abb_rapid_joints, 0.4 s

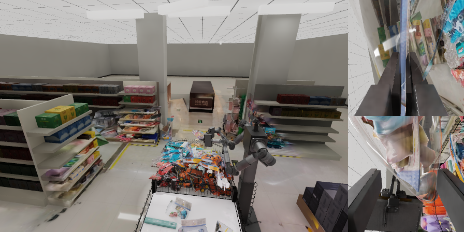R joints 124 -91 -73 -102 63 77 47, 552 -179 560, 67 74 -1, -3 2 -100, 40. L joints -129 -99 152 -105 21 71 53, 633 1 583, 88 -44 -20, -12 20 -97, 2. Camera 668 1935 1596, 14 -93 -34, -99 -15 0
T_ROB_R: MoveAbsJ [123.6,-90.8,-73.0,-102.5,63.0,77.5,47.5], vmax, fine, tool0;
T_ROB_R: g_MoveTo 39.8;
T_ROB_L: MoveAbsJ [-128.6,-99.2,151.7,-105.4,21.4,71.1,52.8], vmax, fine, tool0;
T_ROB_L: g_MoveTo 2.1;

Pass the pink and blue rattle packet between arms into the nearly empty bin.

T_ROB_R: MoveAbsJ [123.3,-89.9,-72.1,-103.9,63.7,78.9,48.2], vmax, fine, tool0;
T_ROB_R: g_MoveTo 40.0;
T_ROB_L: MoveAbsJ [-128.6,-99.2,151.7,-105.4,21.4,71.1,52.7], vmax, fine, tool0;
T_ROB_L: g_MoveTo 0.0;
